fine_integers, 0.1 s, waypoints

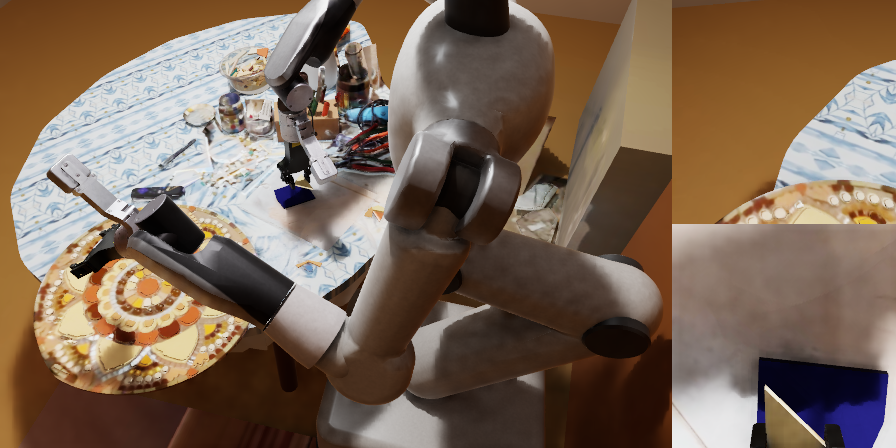R 317 -151 50, -1 -1 -100, 71 71 -1, 31. L 563 227 184, 79 -11 -60, -14 -99 -1, 69. Camera 15 655 924, 17 -62 -77, -97 -26 0
31685,-15140,5012,-11994,-28968,212,3067,56343,22679,18366,27536,-1977,13761,6937

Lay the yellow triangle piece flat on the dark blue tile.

32407,-16257,5118,-12161,-28917,224,2138,56343,22680,18366,27536,-1977,13761,6940
